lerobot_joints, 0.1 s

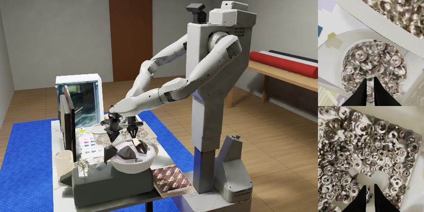R joints -53 -31 89 78 -3 -19 48, 547 -8 33, 0 35 -94, 94 31 11, 11. L joints 62 21 -91 -54 40 48 31, 703 50 63, 11 -18 -98, -86 -51 0, 9. Torso joints -206. Base. Camera 984 1688 893, -32 -88 -34, -94 34 0
{"right_j1.pos": -53.2, "right_j2.pos": -30.9, "right_j3.pos": 89.4, "right_j4.pos": 77.6, "right_j5.pos": -3.3, "right_j6.pos": -19.3, "right_j7.pos": 48.1, "right_grip.pos": 12, "left_j1.pos": 62.4, "left_j2.pos": 20.9, "left_j3.pos": -91.3, "left_j4.pos": -54.2, "left_j5.pos": 40.2, "left_j6.pos": 47.7, "left_j7.pos": 31.3, "left_grip.pos": 10, "t1.pos": -206.1, "forward.pos": 0.0, "left.pos": 0.0, "turn_left.pos": 0.0}

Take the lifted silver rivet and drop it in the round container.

{"right_j1.pos": -53.1, "right_j2.pos": -30.9, "right_j3.pos": 89.4, "right_j4.pos": 77.6, "right_j5.pos": -3.2, "right_j6.pos": -19.3, "right_j7.pos": 48.1, "right_grip.pos": 13, "left_j1.pos": 62.3, "left_j2.pos": 20.8, "left_j3.pos": -91.3, "left_j4.pos": -54.1, "left_j5.pos": 40.2, "left_j6.pos": 47.7, "left_j7.pos": 31.3, "left_grip.pos": 7, "t1.pos": -206.1, "forward.pos": 0.0, "left.pos": 0.0, "turn_left.pos": 0.0}
